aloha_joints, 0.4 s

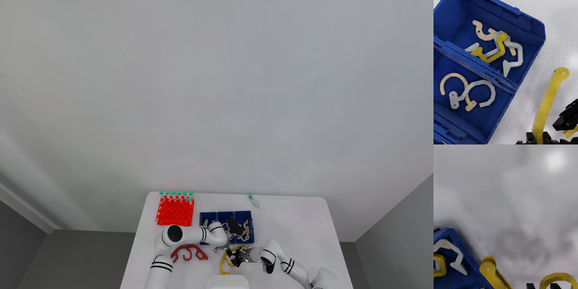R joints 30 104 -124 -100 41 72 169, 313 -40 75, 21 40 -89, -91 41 -4, 24. L joints -92 -98 -8 -65 -101 45 164, 344 -10 76, 9 -15 -98, -84 -55 1, 12. Camera -58 28 1317, 68 1 -73, -1 -100 -2
[-1.614, -1.712, -0.145, -1.139, -1.755, 0.791, 2.861, 0.19, 0.525, 1.813, -2.156, -1.748, 0.722, 1.265, 2.956, 0.38]

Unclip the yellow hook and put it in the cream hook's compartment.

[-1.614, -1.712, -0.145, -1.139, -1.755, 0.791, 2.861, 0.00, 0.530, 1.825, -2.162, -1.731, 0.713, 1.257, 2.958, 0.00]
